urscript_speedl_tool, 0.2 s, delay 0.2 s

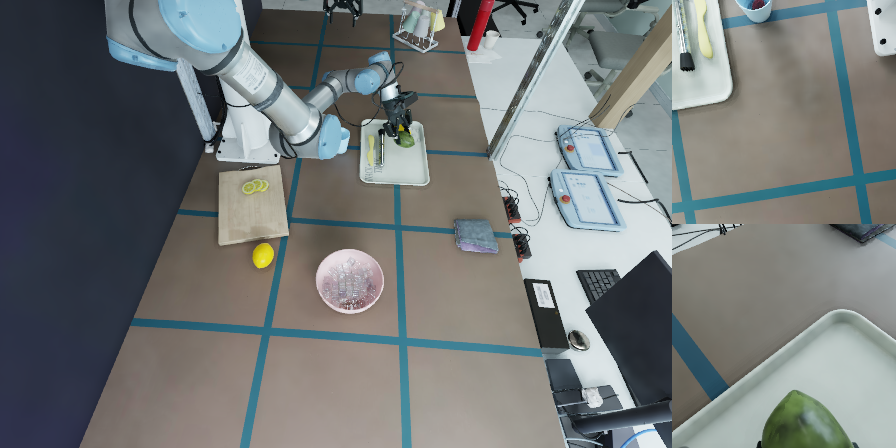R 278 933 1061, 38 83 -41, -73 -1 -69, 57. L 32 659 1401, 0 100 0, -96 0 27, 87. Camera 1013, 1 82 57, 100 -1 0

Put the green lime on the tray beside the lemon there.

speedl(in_tool([0.000, 0.000, 0.000, 0.00, 0.00, 0.00]), a=5) # right
rq_move(205) # right
speedl(in_tool([0.000, 0.000, 0.000, 0.00, 0.00, 0.00]), a=5) # left
rq_move(1) # left
